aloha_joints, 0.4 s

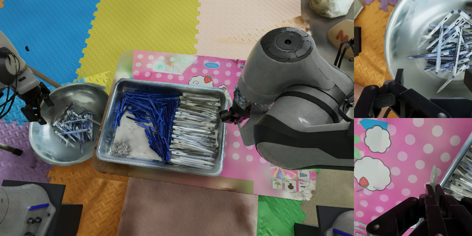R joints 19 2 30 -149 -5 152 31, 290 -138 373, 3 0 -100, -36 93 -1, 9. L joints -2 25 11 -147 -13 152 100, 325 542 220, -33 -8 -94, 93 16 -34, 89. Camera 51 -8 984, 36 7 -93, 8 -100 -5
[-0.035, 0.444, 0.193, -2.570, -0.227, 2.646, 1.751, 1.00, 0.339, 0.038, 0.525, -2.598, -0.083, 2.652, 0.541, 0.10]

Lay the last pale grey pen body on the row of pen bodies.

[-0.035, 0.444, 0.193, -2.570, -0.227, 2.646, 1.751, 1.00, 0.368, 0.134, 0.594, -2.490, -0.148, 2.596, 0.078, 0.00]
